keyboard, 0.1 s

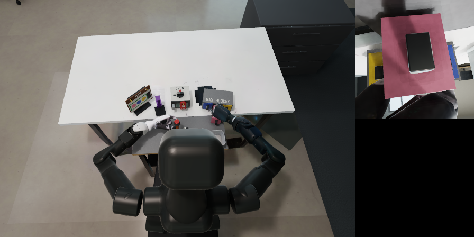R 225 1113 650, 1 56 83, -99 -12 10, 51, tips 0 87 169, 0 154 180, -12 94 122, -29 102 125, -46 106 121. L -22 1036 501, 86 0 -50, 50 0 86, 22, tips -2 108 157, -2 156 162, 11 110 106, 31 106 108, 49 108 108. Camera 1174, -1 89 46, 100 1 0

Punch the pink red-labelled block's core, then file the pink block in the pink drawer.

R> r7 s5 z6 L> f1 x22
